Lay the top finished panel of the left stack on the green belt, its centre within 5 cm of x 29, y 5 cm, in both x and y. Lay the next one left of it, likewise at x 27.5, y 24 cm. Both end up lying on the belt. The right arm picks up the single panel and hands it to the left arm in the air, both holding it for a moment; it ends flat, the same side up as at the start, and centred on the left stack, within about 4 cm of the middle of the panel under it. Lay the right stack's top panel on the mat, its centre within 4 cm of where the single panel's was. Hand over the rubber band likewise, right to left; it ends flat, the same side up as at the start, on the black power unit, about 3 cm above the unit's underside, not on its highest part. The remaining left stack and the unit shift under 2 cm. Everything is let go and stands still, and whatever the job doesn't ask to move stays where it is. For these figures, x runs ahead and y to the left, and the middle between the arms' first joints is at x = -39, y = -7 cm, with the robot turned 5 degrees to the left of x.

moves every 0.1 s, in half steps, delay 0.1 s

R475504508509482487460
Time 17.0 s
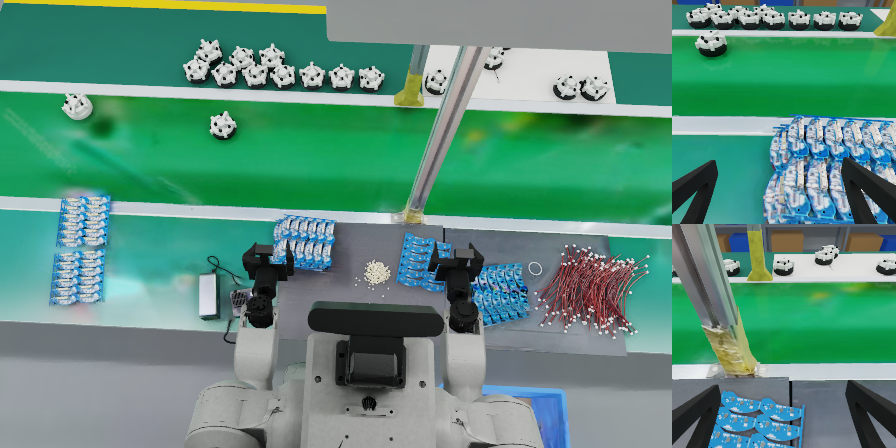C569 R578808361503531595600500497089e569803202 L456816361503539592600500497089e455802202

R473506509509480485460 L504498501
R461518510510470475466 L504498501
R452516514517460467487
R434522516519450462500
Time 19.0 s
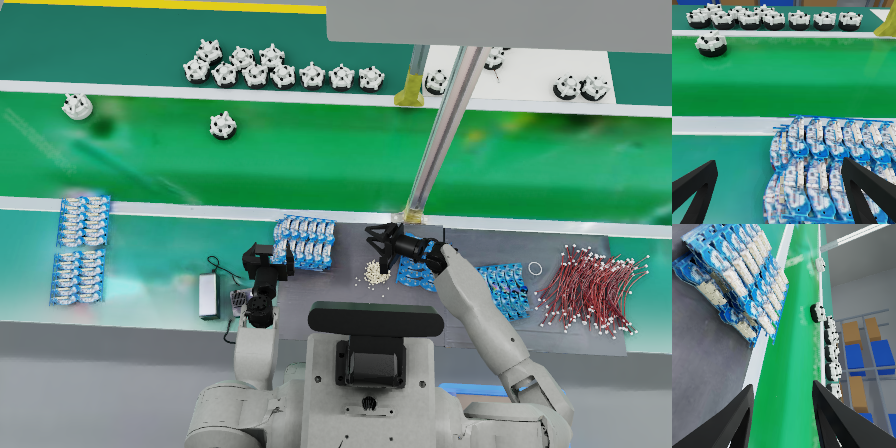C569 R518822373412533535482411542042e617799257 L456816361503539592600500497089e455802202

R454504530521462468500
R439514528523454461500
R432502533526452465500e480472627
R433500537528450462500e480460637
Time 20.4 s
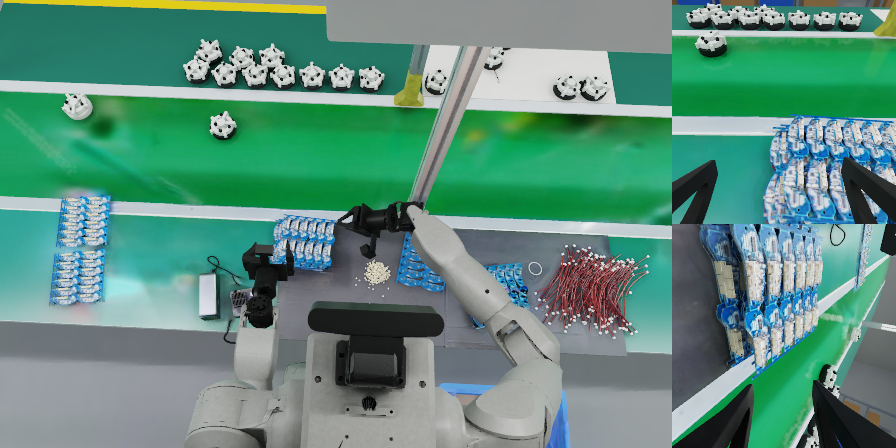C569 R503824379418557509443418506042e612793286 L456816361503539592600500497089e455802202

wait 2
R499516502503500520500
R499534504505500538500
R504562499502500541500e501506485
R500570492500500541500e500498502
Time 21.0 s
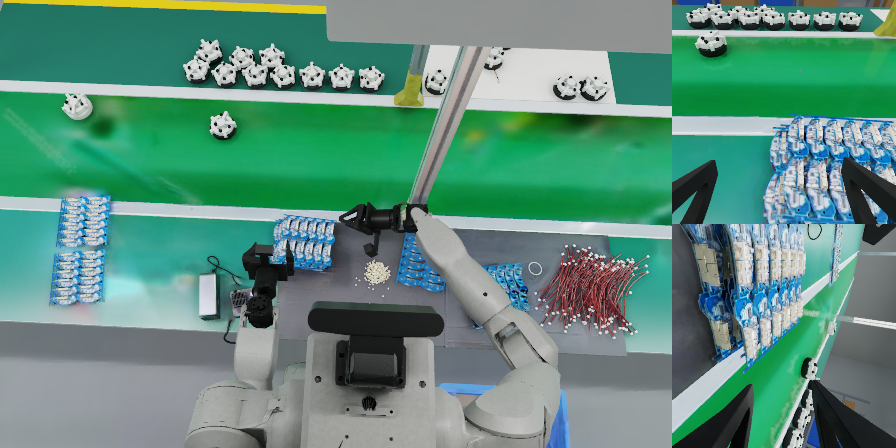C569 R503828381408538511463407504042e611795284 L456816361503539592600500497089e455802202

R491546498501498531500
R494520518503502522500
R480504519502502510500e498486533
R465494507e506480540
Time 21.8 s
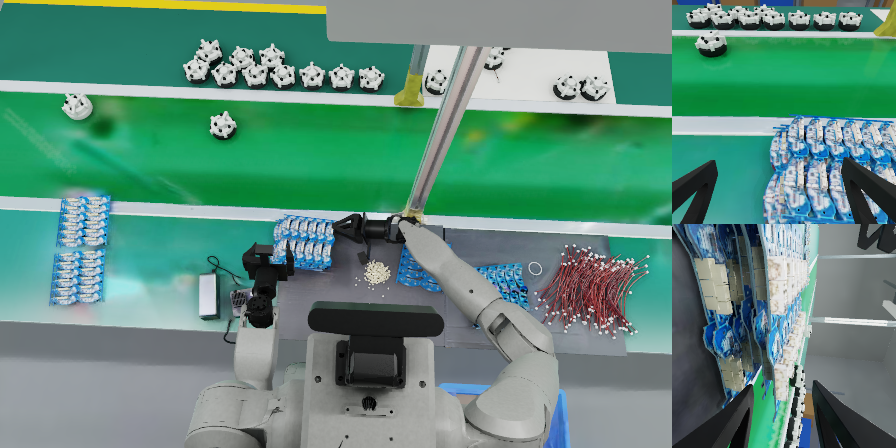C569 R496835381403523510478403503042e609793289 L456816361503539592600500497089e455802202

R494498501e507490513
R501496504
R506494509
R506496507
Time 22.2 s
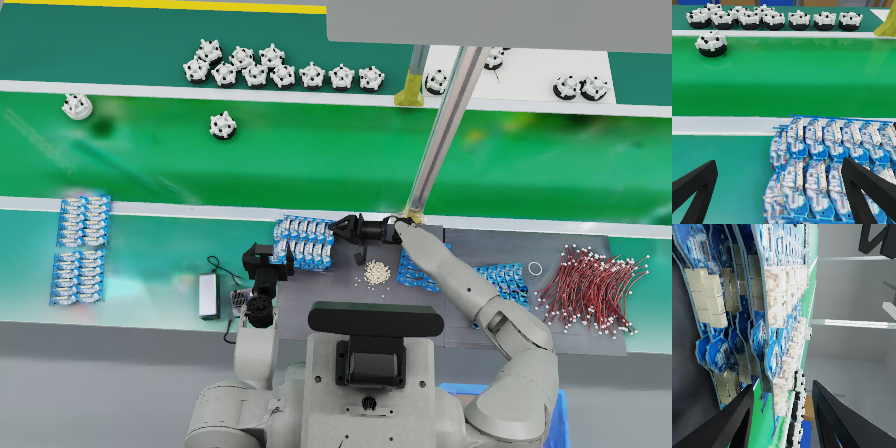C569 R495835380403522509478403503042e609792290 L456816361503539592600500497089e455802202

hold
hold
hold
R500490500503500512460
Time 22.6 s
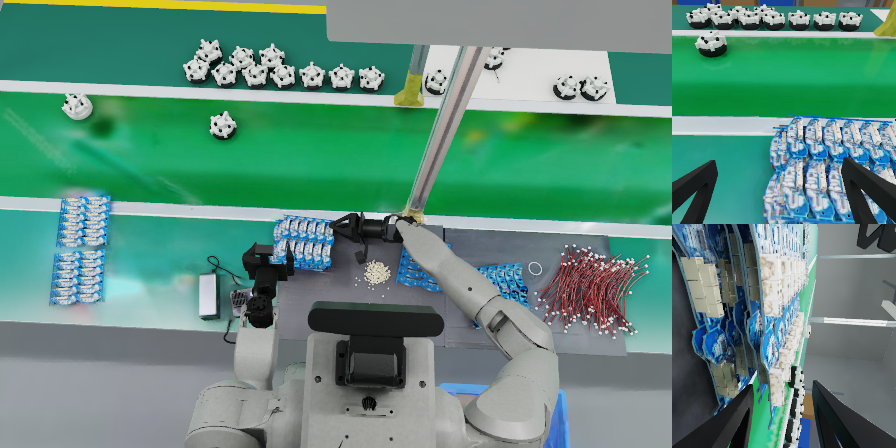C569 R495834381403522510478402503042e609792290 L456816361503539592600500497089e455802202

R502480500503500522460
R501482498501500520473
R501482496500500516493e512488514
R499476494499500513493e518482516
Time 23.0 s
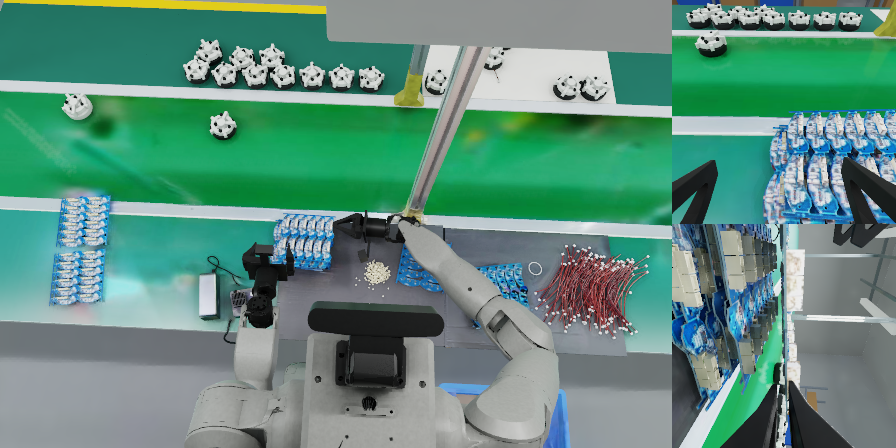C569 R495831380401508510493400502008e610791291 L456816361503539592600500497089e455802202

R498472499501498506493
R505468511503500505493
R502480508
R498494499
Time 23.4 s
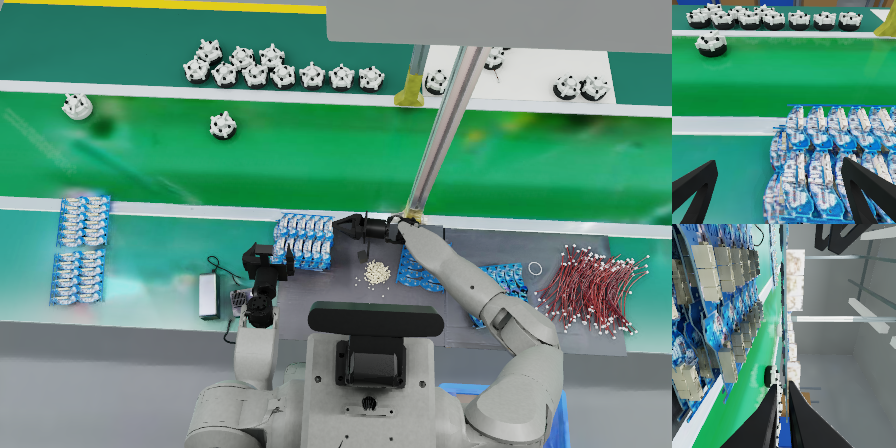C569 R496827381401506510494400501008e612790292 L456816361503539592600500497089e455802202

R497498497
R497498497
R498498499
hold
hold
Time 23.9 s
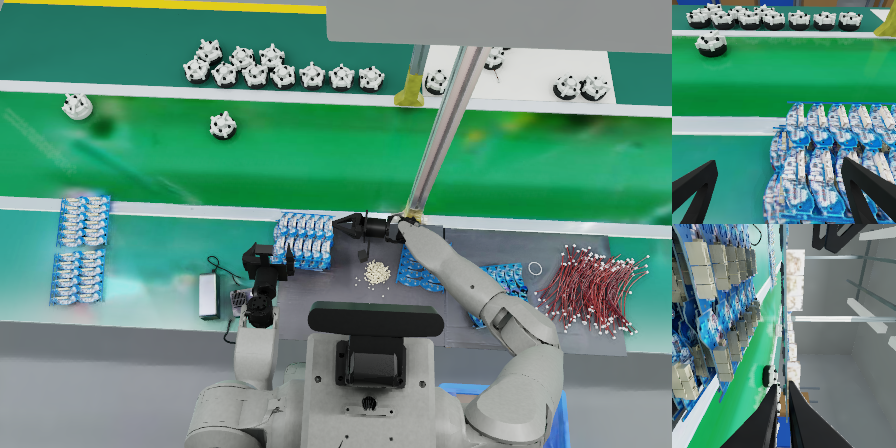C569 R496827381401505510495400501008e613790291 L456816361503539592600500497089e455802202

hold
R518500522497526497493
R537500549494552493493
R550502552493562496493
R549518541492560494493
R545516542492560494493
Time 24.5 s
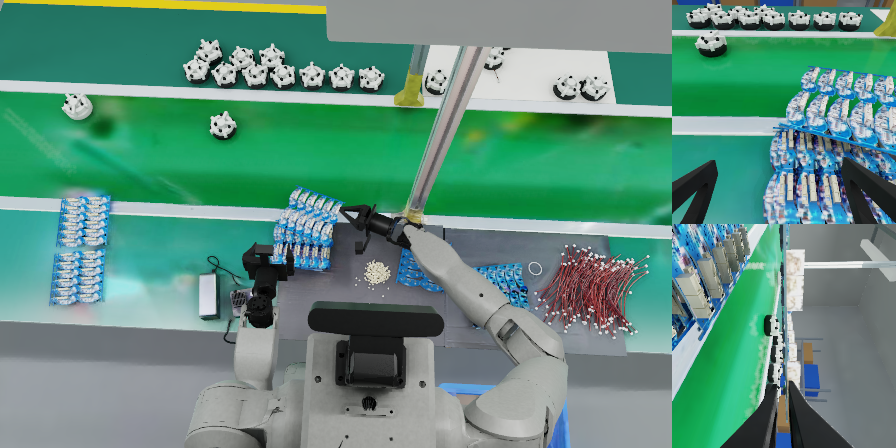C569 R505826394413511549491401506008e614793283 L456816361503539592600500497089e455802202

R542506543492560494493
R536500547493560496493
R535496549495560497493
R529504544493554496493
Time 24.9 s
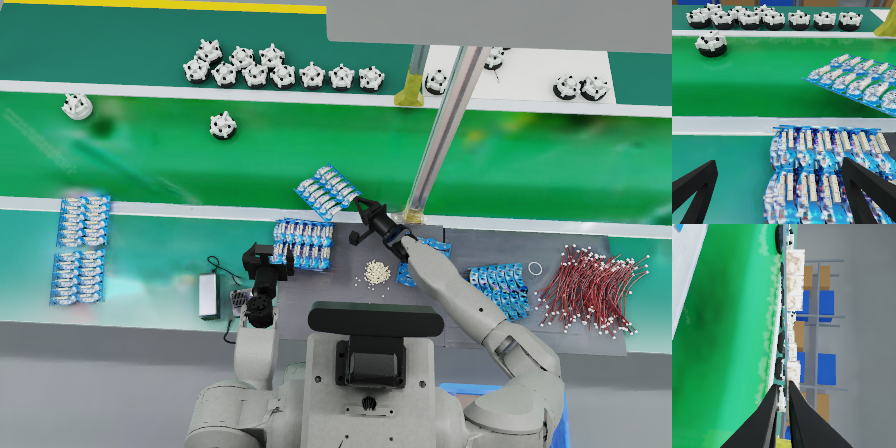C569 R515827405444517581491401515008e611798276 L456816361503539592600500497089e455802202

R524510539493548496493
R514526525491534496493
R506538517489522497493
R501554506486510495493
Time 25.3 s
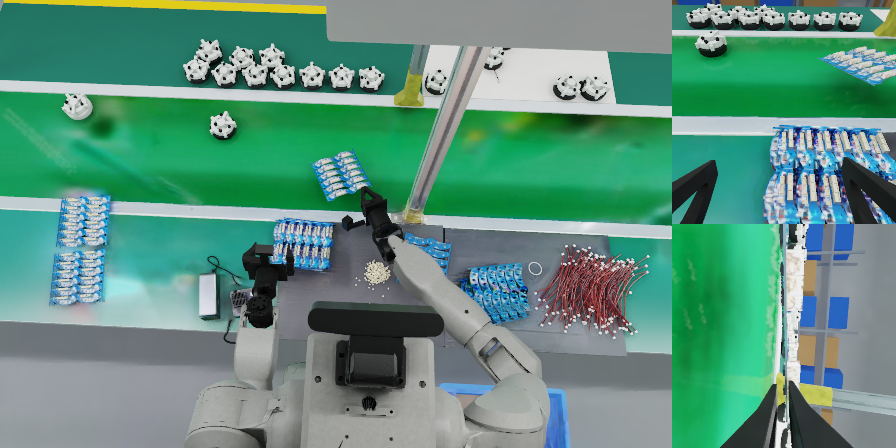C569 R519833411467525591492403524008e603801275 L456816361503539592600500497089e455802202

R503558503486504493493
R500536500491500496493
R498510500
R496498501
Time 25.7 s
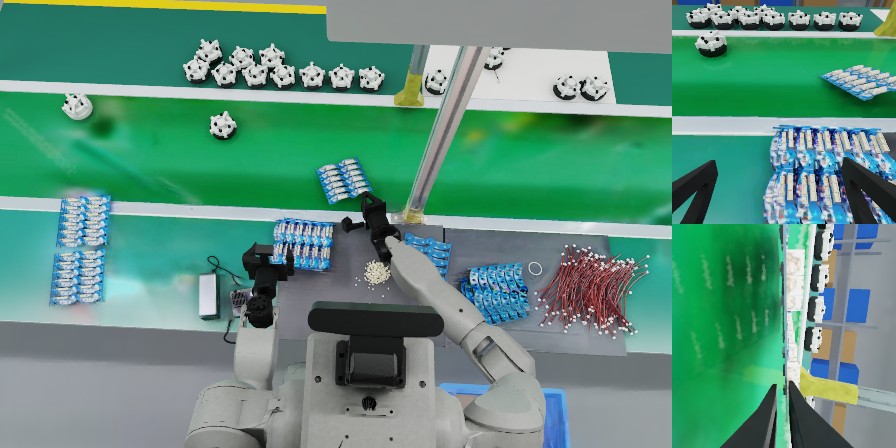C569 R521839411470530590490405529008e600802276 L456816361503539592600500497089e455802202

R496498501
R496498501
R496498501
R496500501
R496500501
hold
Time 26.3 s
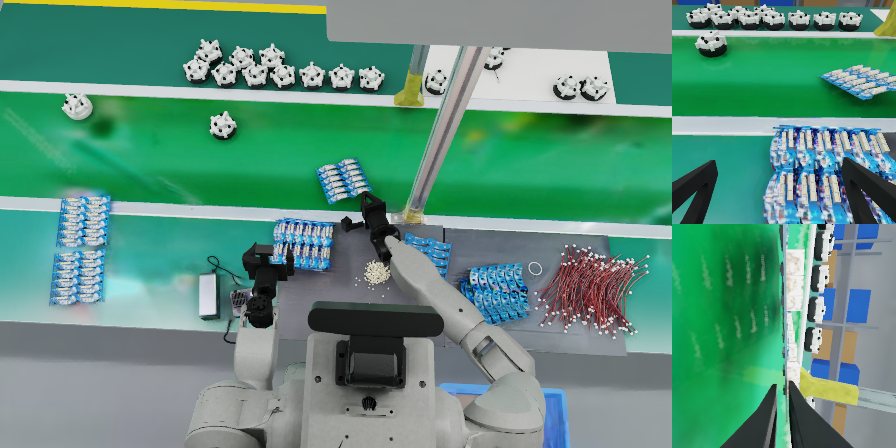C569 R520839412470531590490405529008e600802276 L456816361503539592600500497089e455802202

hold
hold
hold
R500504502489500497529
R499510504475500492529
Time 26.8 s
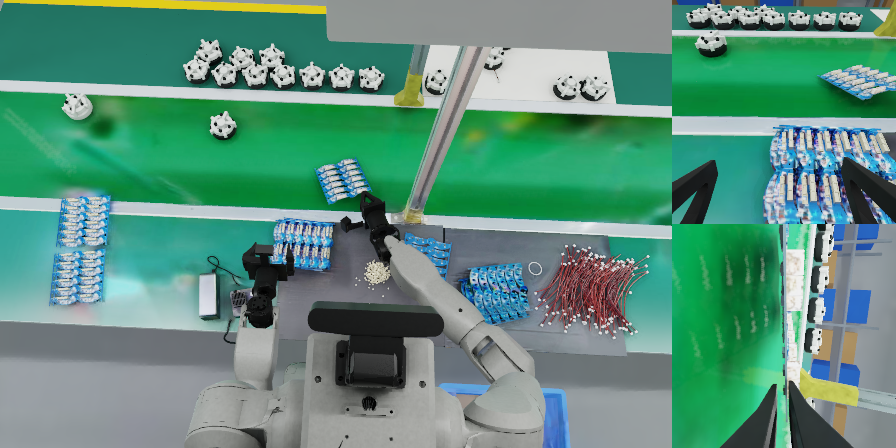C569 R520840411470534589489406532013e600802277 L456816361503539592600500497089e455802202

R501514506473500490523
R502510510477500491505
R507518502480502493500
R505522495484502494500
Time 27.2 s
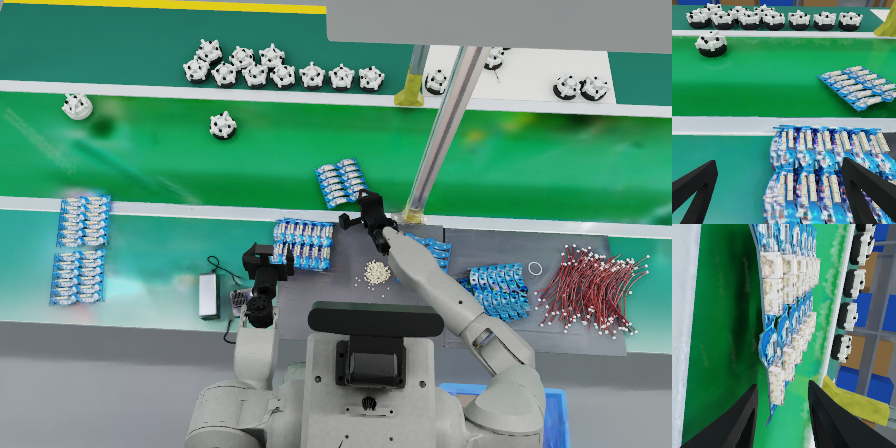C569 R519843412472552581483414549036e601800281 L456816361503539592600500497089e455802202

R510514481491500496500
R513506470
R518480463
R524470455
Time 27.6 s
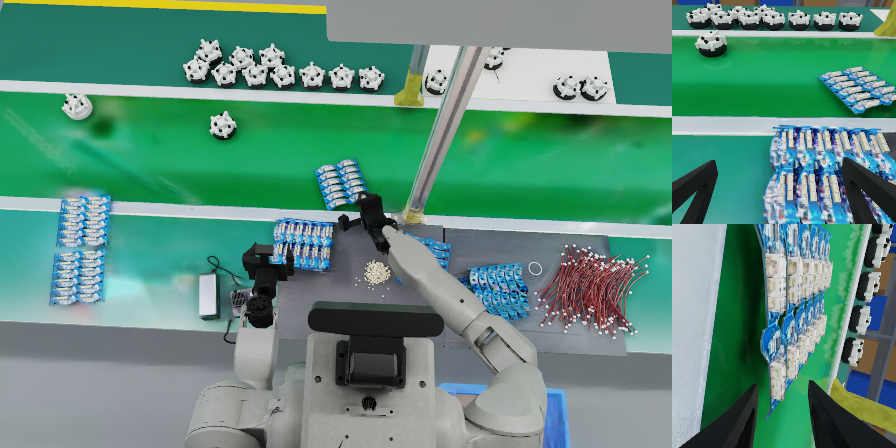C569 R520842408472555579482416552036e603799281 L456816361503539592600500497089e455802202

R519450452500498498500
R517436453500496500500
R504444456500478500500
R491462455500460498500
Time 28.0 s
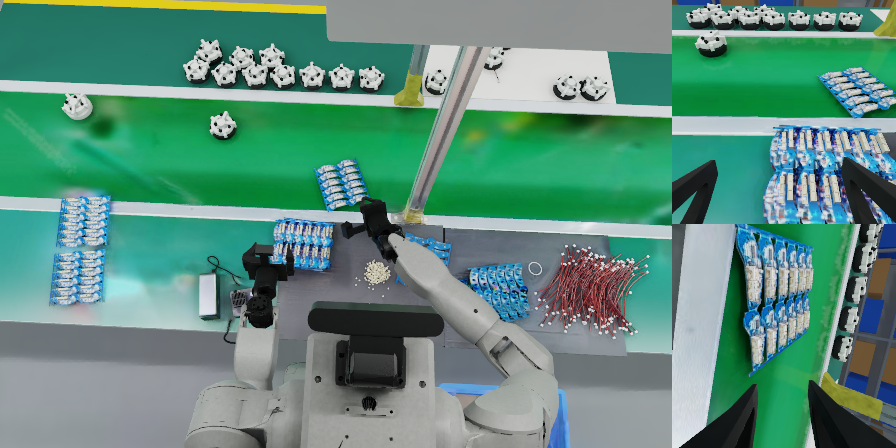C569 R520830399465554577479416550036e612796278 L456816361503539592600500497089e455802202

R485482456499448496500
R480484460499442496500
R474482461501440498500
R473480465501440498500
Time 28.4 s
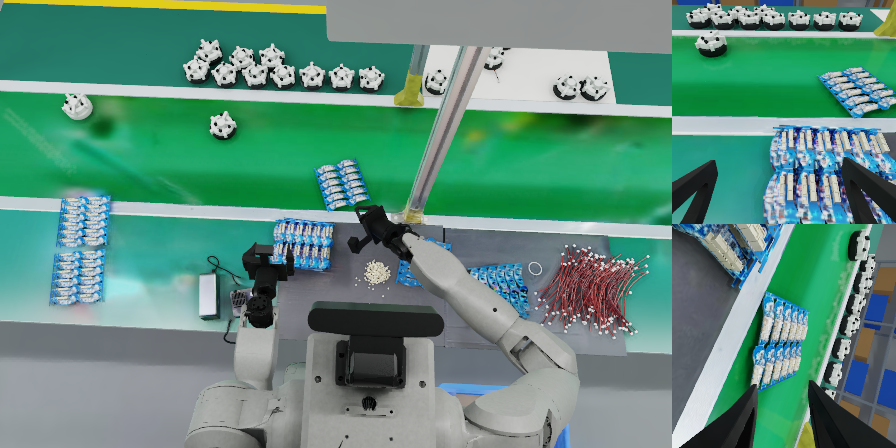C569 R513827388438556556459417538036e622790280 L456816361503539592600500497089e455802202

R474484463500440498500
R475484465501440498500
R473482467501440498500
R471482468501440498500
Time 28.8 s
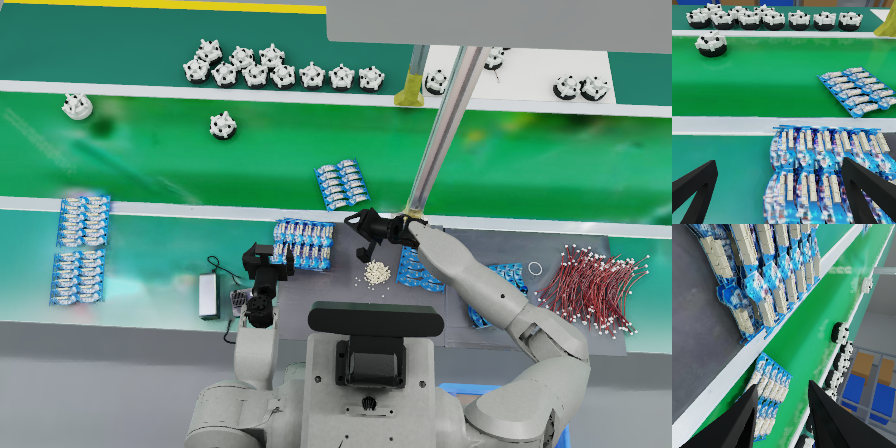C569 R506824378421557522445418516036e625784288 L456816361503539592600500497089e455802202

R476502477500454500500e481488542
R478524485500466500500
R487528491500484500500
R496520493
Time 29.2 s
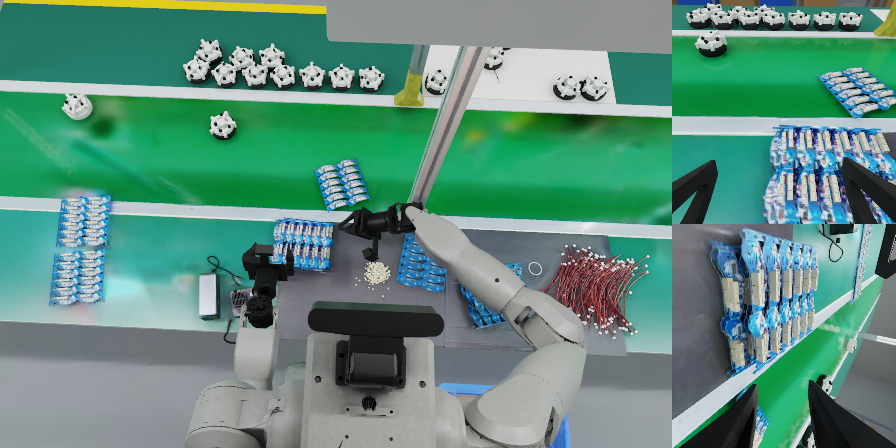C569 R502827374418557501443418501036e622782295 L456816361503539592600500497089e455802202

hold
hold
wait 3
R501502498
hold
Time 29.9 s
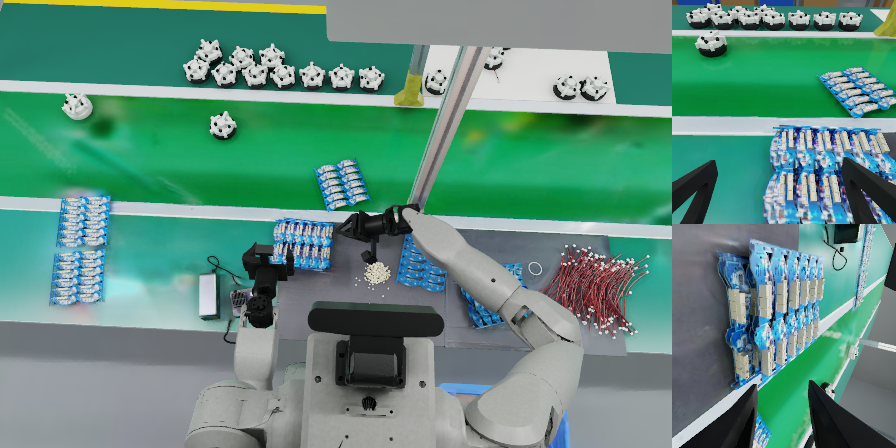C569 R502827374418557501443418501036e621783295 L456816361503539592600500497089e455802202

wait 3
R494514501500500518506
R491530504501500537506
R496556501497500540500
R490562492497498538500e475516500
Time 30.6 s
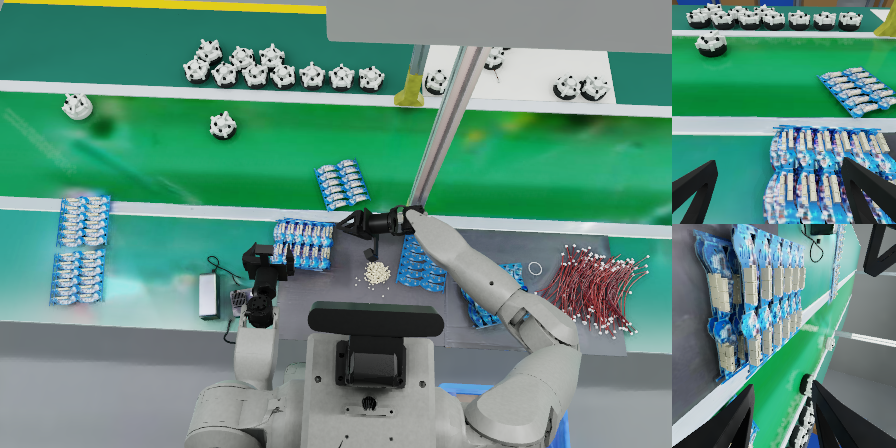C569 R502829377408538503462407499041e619785293 L456816361503539592600500497089e455802202

R478542493497498532500e479504515
R479524505501500520500
R475492525503502512500
R469488516
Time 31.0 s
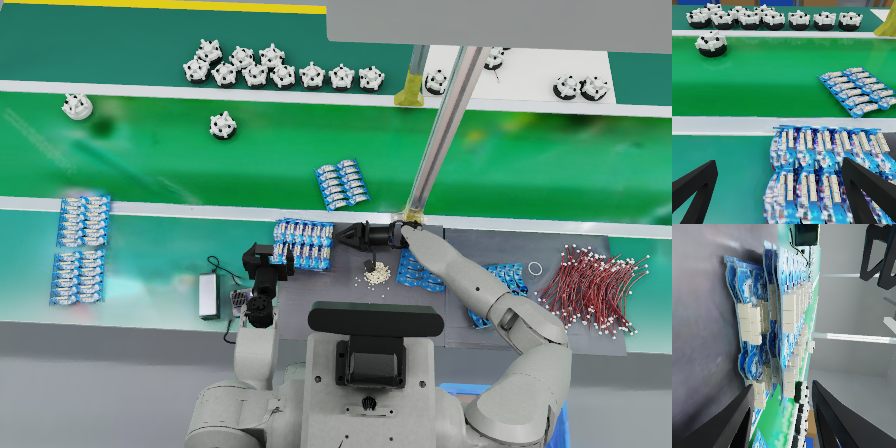C569 R499837375402522502478402502041e616787293 L456816361503539592600500497089e455802202

R464492505e491486531
R466496502e494482532
R482492509
R496486517
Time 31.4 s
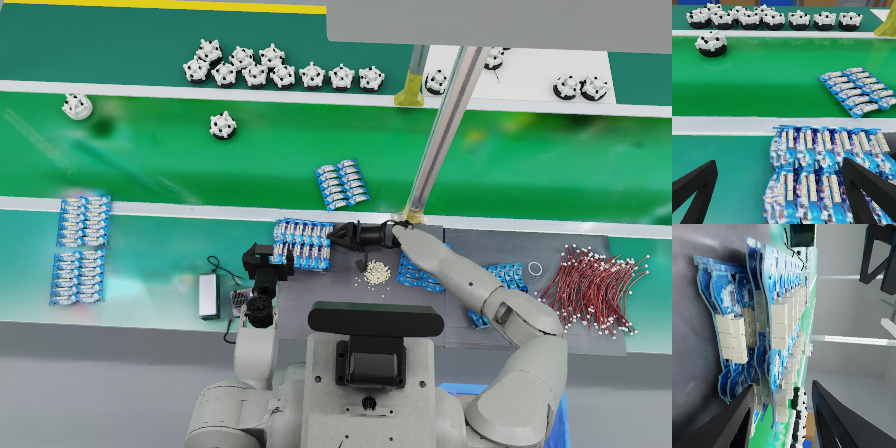C569 R493837374402522501478402501041e614786297 L456816361503539592600500497089e455802202

R498492509
R499496504
R499498502
hold
hold
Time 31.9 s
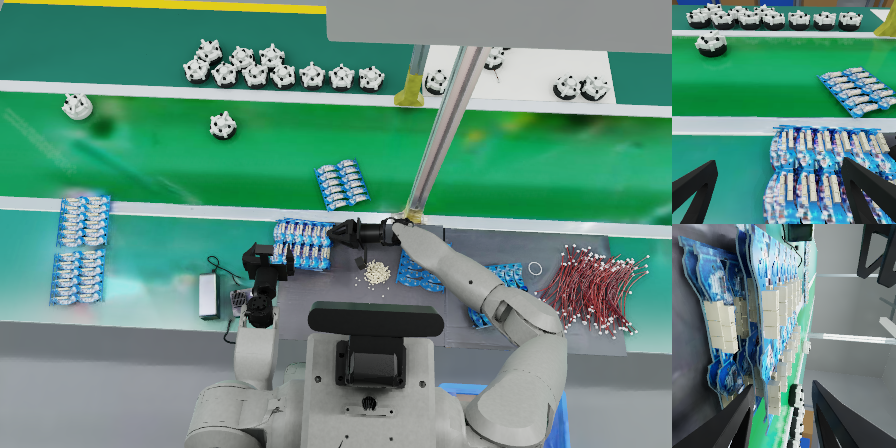C569 R493836375402522501478402501041e613786298 L456816361503539592600500497089e455802202

hold
hold
R500490500500500510460
R504480499501500522460
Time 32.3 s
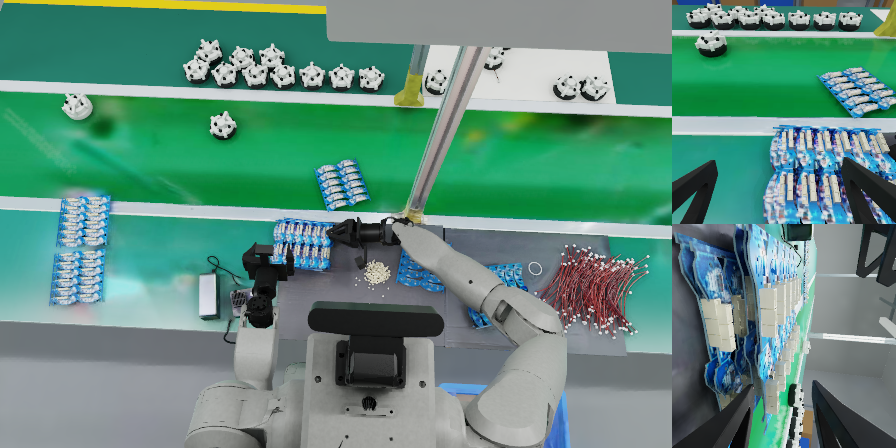C569 R493835376402519501481402501027e613786298 L456816361503539592600500497089e455802202

R506480499501500520474
R503482497499500515493e506490509
R501478494499500513493e513484511
R502472500500500508493
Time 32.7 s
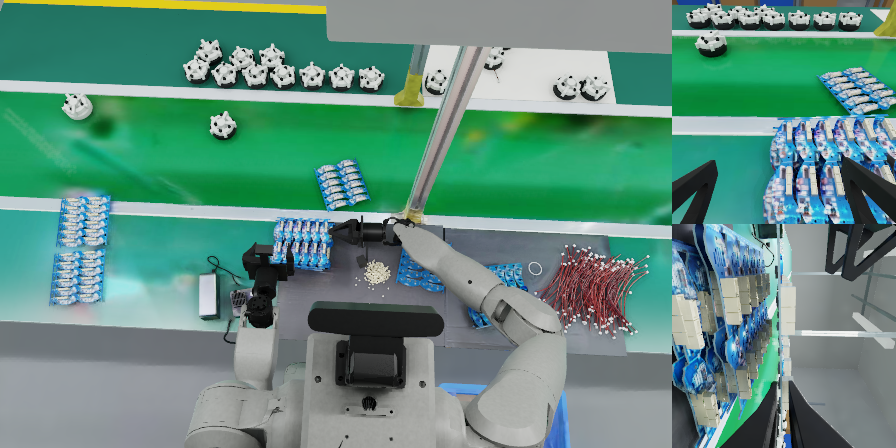C569 R492832374400507500493400501008e613786298 L456816361503539592600500497089e455802202

R506474509
R506484509
R505496503
R502498500
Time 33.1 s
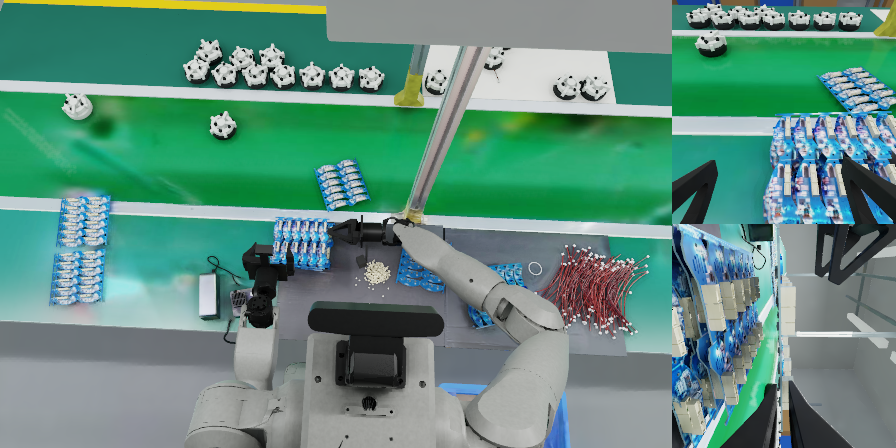C569 R493829375400505501495400501008e614784299 L456816361503539592600500497089e455801202

hold
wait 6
R480500544499514496493 L472468472500502502460
R460500588498528492493 L445436444502502501460
R445496612498534490493 L445438444510512516471
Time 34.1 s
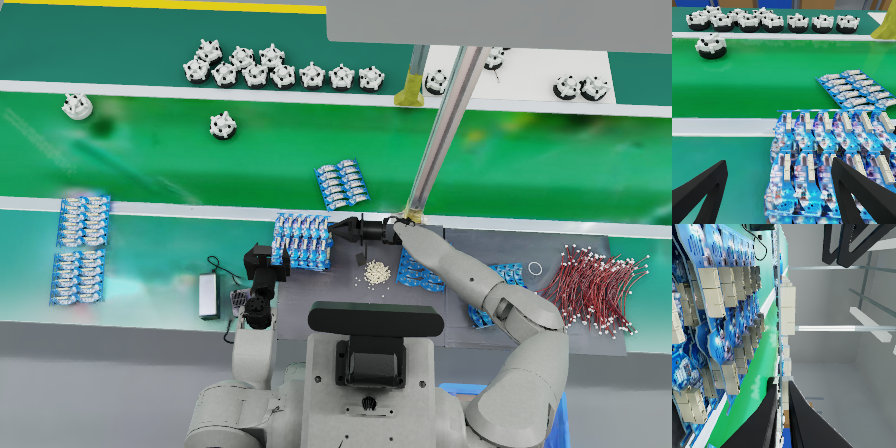C569 R492830384401510512491400502008e611785300 L451809357504537593600499496054e451799199

R433488605498532492493 L471466460515524529492
R434490607498532492493 L497490478522536538500
R439490610498532492493 L493492487527536543500
R441494609498532490493 L491498490528538545500
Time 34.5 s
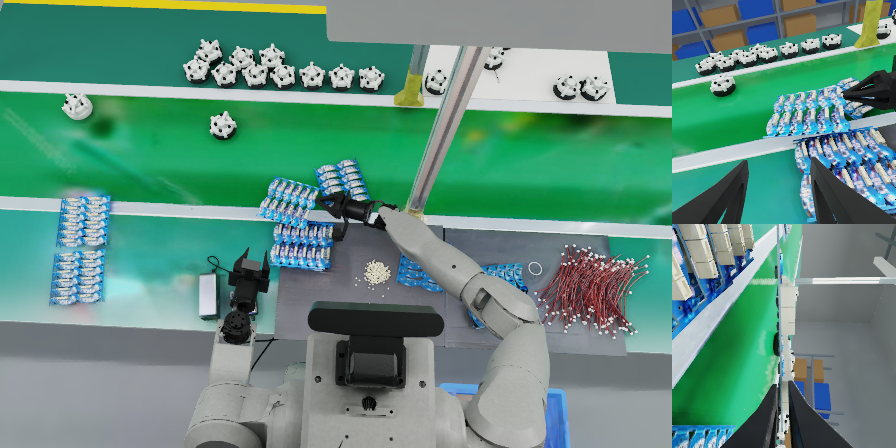C569 R481830406408517535485401507008e597787306 L448802352515523596594525479044e434792191

R442494605498530492493 L496498491527540543500
R453506576498522490493 L496496491527540543500
R462520546495512489493 L496496493528538545500
R480538517493504487493 L496496493528538545500e432474517
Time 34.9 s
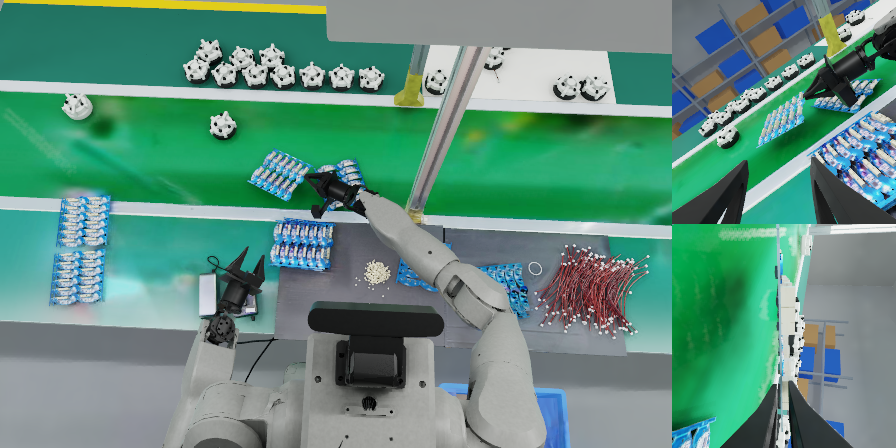C569 R472831422416523549480403512008e583787312 L447800350536511593574558465044e415785192

R496554507492502485493 L496496493527538543500e439478521
R500534502496500491493 L492494494529536540500
R498512500 L494494493529538542500
R494498499 L495492495529538542500
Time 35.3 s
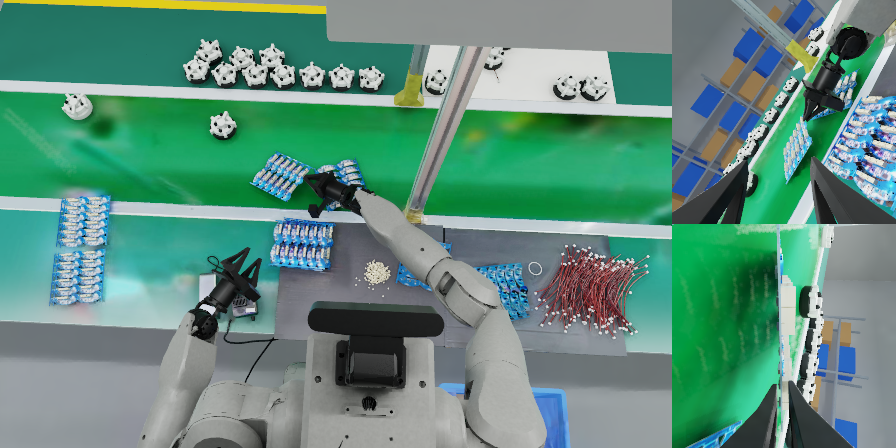C569 R474838423419530550475405516008e579787313 L447799348558507581542583463044e404780197

R494498501 L493490498529536542500e453486536
R494498501 L495490497529538542500e456488538
R496498501 L494486499531538542500
R496498501 L494488499531538542500
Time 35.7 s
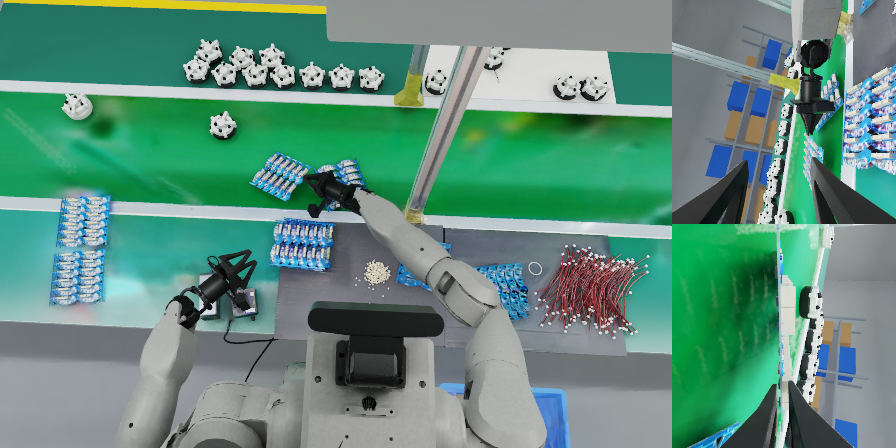C569 R473838423419530549474405516008e579786313 L446798346575512565505597476044e394777204

L492486500531536542500e426456551
L496490501518520524500e441460535
L498496500507512513500e460470520
hold
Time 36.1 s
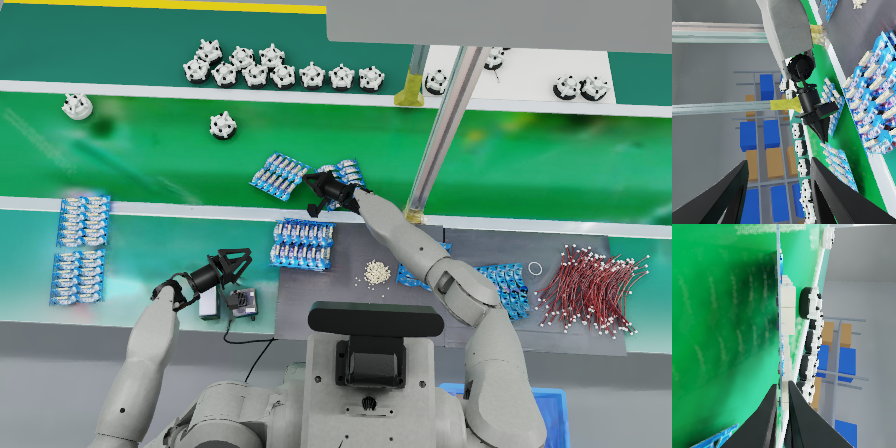C569 R473838423418530549474405516008e579786313 L445795347582518554484598491044e385773210

L500504498
hold
hold
R500506500493500489529
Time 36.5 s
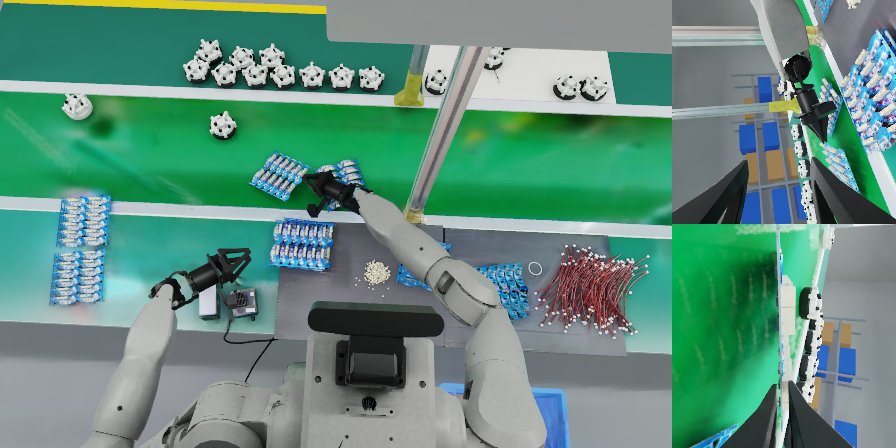C569 R473838423418530549474405516008e579786314 L445795347582518554484598491044e384772211

R498512500486500479529
R497514503486500477523
R497514505489500480505
R498524500489500480500
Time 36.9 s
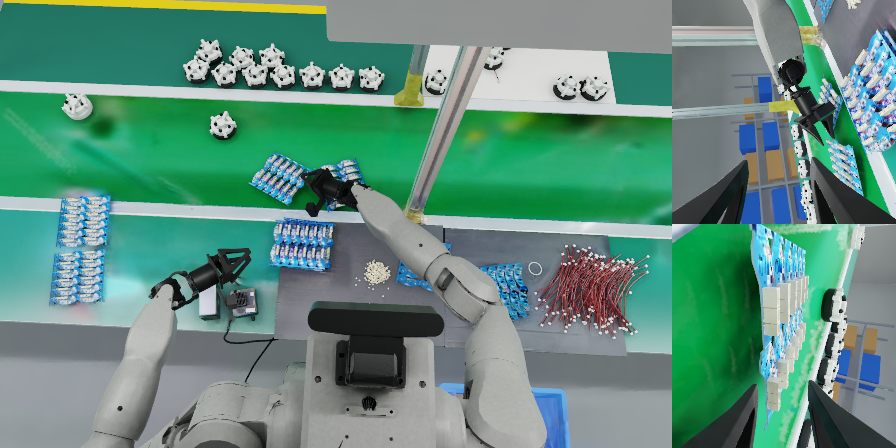C569 R473841424424547545460412524036e578784316 L445795347582518554484598491044e384772211

R501530498489502482500
R513518493493502489500
R521506486
R530496480
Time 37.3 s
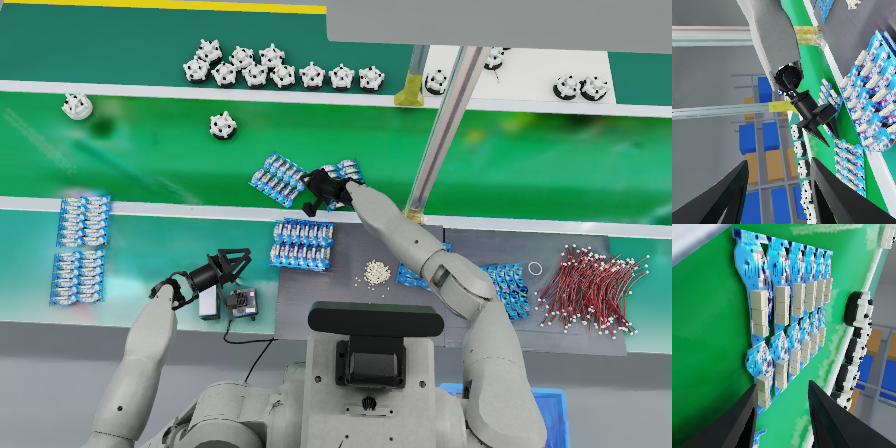C569 R472843422428554543453416527036e578784317 L445795347582518554484598491044e384772211

R547498482
R552474477
R551446475
R557436465498506500500
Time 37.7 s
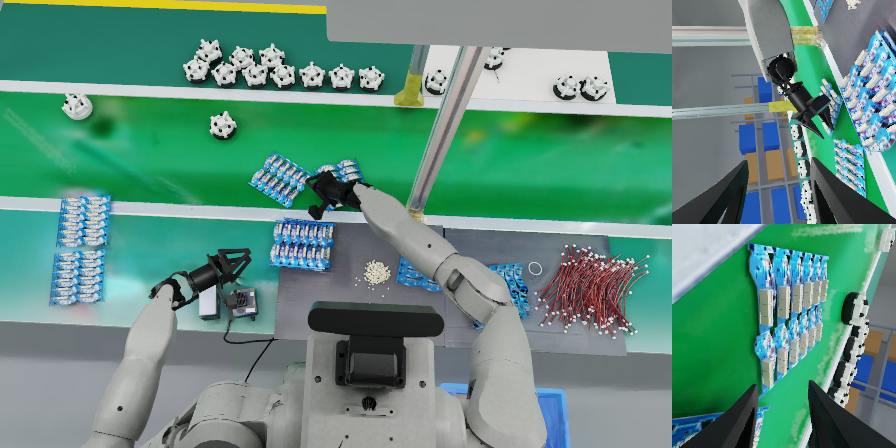C569 R479837417428556542452417528036e589784314 L445795347582518554484598491044e384772211

R570448458498512499500
R590482432493522498500
R603514409490530494500
R607532393488532493500
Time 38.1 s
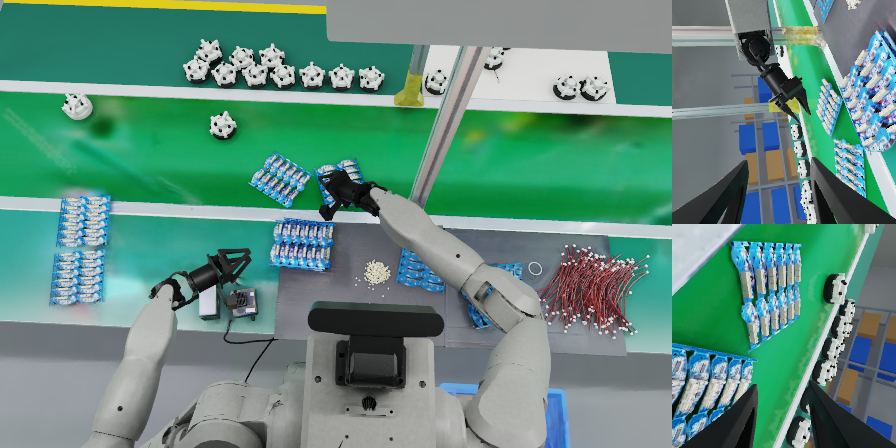C569 R493826409436556552457417536036e605784305 L445795347582518554484598491044e384772211

R606528394486530493500e588520396
R603516400488530495500e580512398
R604512404491532496500
R604518396488530495500
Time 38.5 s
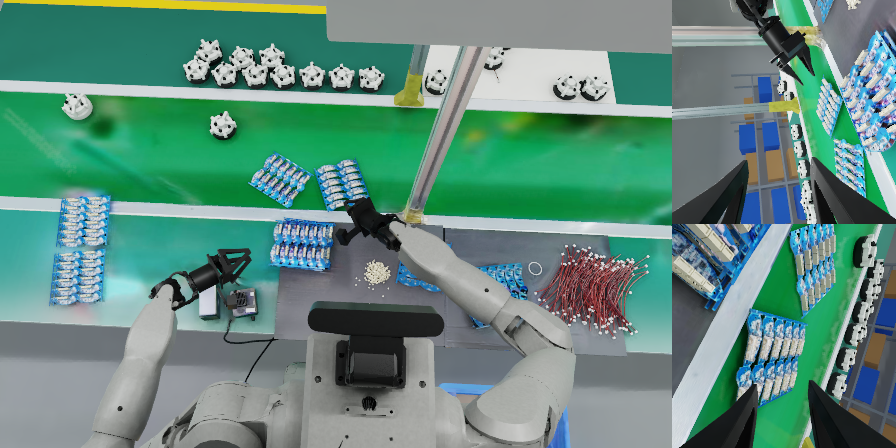C569 R512827391449561560464421550036e622786287 L445795347582518554484598491044e384772211

R604520396488530493500
R605516400488532493500
R601512401488532495500
R601512399488530495500
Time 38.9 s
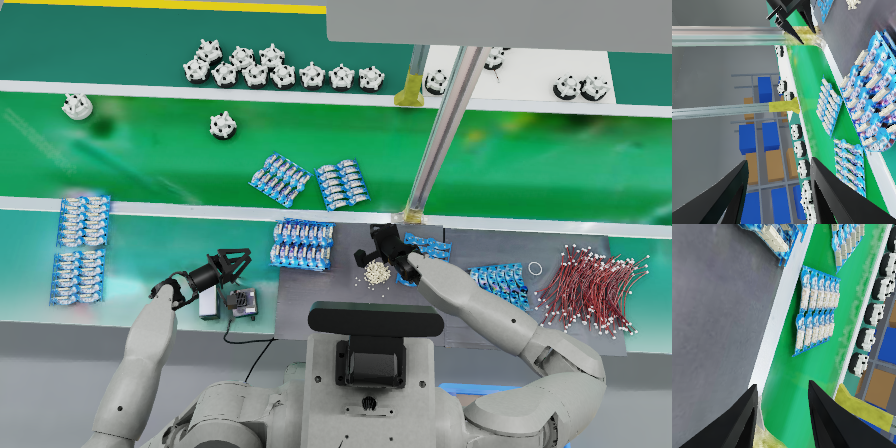C569 R531828373466567566474426562036e635783271 L445795347582518554484598491044e384772211

R601514399488530495500
R603514398488530495500
R603512398488530493500e548462402
R602514396488530493500e543462399
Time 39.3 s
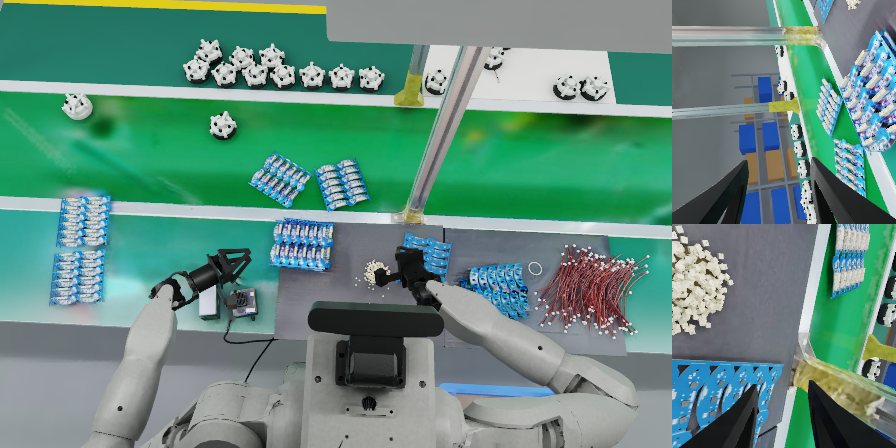C569 R550828356481572567485430570036e646776256 L445795347582518554484598491044e384772211

R605512390488534493500e541456393
R605530381488532495500e541450389
R610546380488530495500e538446386
R602576388490522494500e525454387
